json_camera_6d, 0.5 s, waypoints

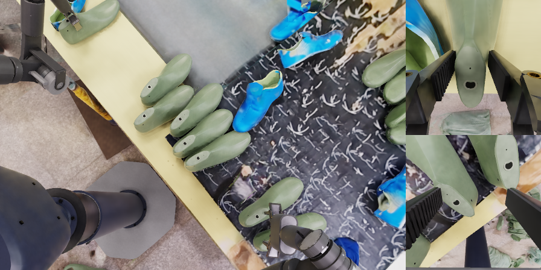R 188 273 899, -6 21 98, -10 97 -21, 75. L -463 -406 1098, -2 20 98, 65 75 -14, 40. Camera 1060, 0 -20 -98
{"right": {"position": [0.188, 0.273, 0.899], "rotation": [0.993, 0.107, 0.040, -0.096, 0.972, -0.215], "gripper": 0.075}, "left": {"position": [-0.463, -0.406, 1.098], "rotation": [0.759, -0.634, 0.146, 0.650, 0.746, -0.143], "gripper": 0.040}}

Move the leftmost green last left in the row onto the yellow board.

{"right": {"position": [0.188, 0.273, 0.899], "rotation": [0.993, 0.107, 0.041, -0.096, 0.972, -0.215], "gripper": 0.075}, "left": {"position": [-0.460, -0.412, 1.073], "rotation": [0.761, -0.633, 0.143, 0.649, 0.748, -0.140], "gripper": 0.062}}
